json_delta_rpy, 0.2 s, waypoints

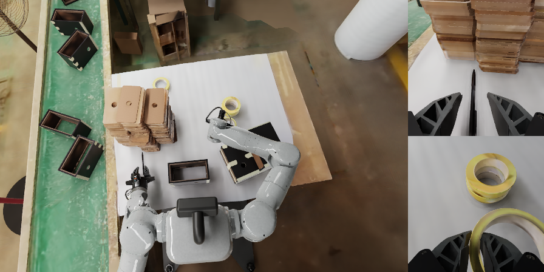R 516 -141 125, 52 -18 -84, -33 -94 0, 14. L 290 312 59, 84 10 -53, 12 -99 0, 33. Camera 46 -18 1278, 32 -2 -95, -5 -100 0

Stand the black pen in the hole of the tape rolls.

{"right": {"position": {"x": 6.0, "y": -0.3, "z": 0.0}, "rotation": {"roll": 0.0, "pitch": -0.4, "yaw": -0.1}, "grip": 0.00}, "left": {"position": {"x": 0.0, "y": 0.0, "z": -6.0}, "rotation": {"roll": 0.0, "pitch": -0.1, "yaw": -0.4}}}
